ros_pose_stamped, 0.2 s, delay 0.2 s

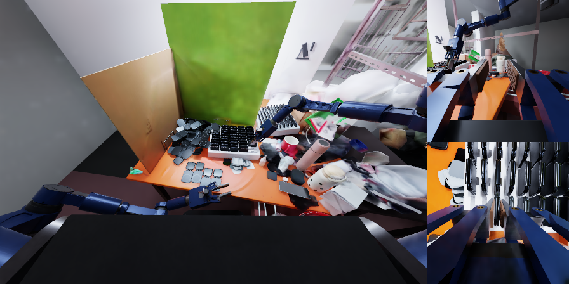R 570 -263 93, 0 43 -90, 100 -8 -4, 7. L 241 -63 122, 18 -96 23, -98 -19 0, 30. Base. Camera 21 -1 682, 68 1 -73, 1 -100 0
right_pose: {position: {x: 0.5703, y: -0.2630, z: 0.0931}, orientation: {x: -0.721, y: -0.657, z: -0.148, w: 0.161}}
right_gripper: {position: 0.0074}
left_pose: {position: {x: 0.2413, y: -0.0631, z: 0.1223}, orientation: {x: 0.480, y: -0.396, z: 0.603, w: 0.498}}
left_gripper: {position: 0.0296}
base: {forward: 0.0000, left: 0.0000, turn_left: 0.000}

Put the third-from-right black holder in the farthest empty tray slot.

right_pose: {position: {x: 0.5698, y: -0.2630, z: 0.0858}, orientation: {x: -0.721, y: -0.657, z: -0.148, w: 0.161}}
right_gripper: {position: 0.0000}
left_pose: {position: {x: 0.2415, y: -0.0628, z: 0.1220}, orientation: {x: 0.480, y: -0.396, z: 0.604, w: 0.498}}
left_gripper: {position: 0.0304}
